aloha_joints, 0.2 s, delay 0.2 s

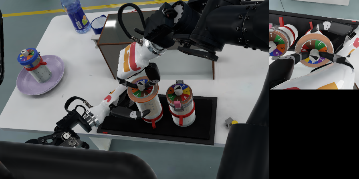R joints 103 -17 -26 72 -94 -5 36, 381 -2 161, 1 0 -100, -10 99 0, 19, tips -9 111 203, -9 155 207, -16 119 145, -37 124 145, -55 128 144. L joints -18 15 -35 -84 78 19 -2, 386 6 84, 1 -97 -24, 100 1 0, 65, tips -17 102 185, -13 193 188, 1 134 131, 21 141 129, 39 150 128. Camera -16 -215 715, 54 32 -77, 21 -95 -25
[-0.310, 0.253, -0.610, -1.464, 1.367, 0.336, -0.034, 0.69, -0.017, 0.102, 0.185, -0.013, 0.193, 0.188, 0.001, 0.134, 0.131, 0.021, 0.141, 0.129, 0.039, 0.150, 0.128, 1.792, -0.302, -0.451, 1.261, -1.645, -0.085, 0.626, 0.18, -0.009, 0.111, 0.203, -0.009, 0.155, 0.207, -0.016, 0.119, 0.145, -0.037, 0.124, 0.145, -0.055, 0.128, 0.144]

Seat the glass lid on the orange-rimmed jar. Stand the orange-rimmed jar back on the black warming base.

[-0.310, 0.254, -0.610, -1.463, 1.367, 0.335, -0.032, 0.21, -0.017, 0.102, 0.185, -0.013, 0.193, 0.188, 0.001, 0.134, 0.131, 0.021, 0.141, 0.129, 0.039, 0.150, 0.128, 1.817, -0.364, -0.442, 1.478, -1.526, 0.043, 0.277, 0.00, -0.009, 0.112, 0.203, -0.009, 0.154, 0.206, -0.016, 0.119, 0.145, -0.037, 0.124, 0.145, -0.055, 0.128, 0.144]
